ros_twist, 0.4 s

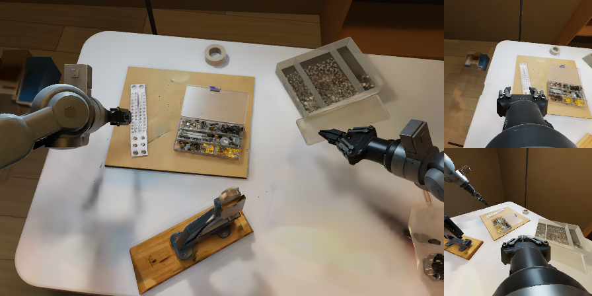R 542 -226 137, 53 64 -56, 77 -64 0, 3. L 570 265 109, 46 1 -89, 5 -100 1, 66. Camera 121 -19 925, 43 2 -90, 5 -100 0

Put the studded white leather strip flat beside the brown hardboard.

right_twist: {linear: {x: 0.037, y: 0.036, z: -0.022}, angular: {x: 0.01, y: 0.00, z: 0.07}}
right_gripper: {position: 0.002}
left_twist: {linear: {x: 0.043, y: -0.029, z: -0.028}, angular: {x: 0.00, y: 0.08, z: 0.06}}
left_gripper: {position: 0.064}
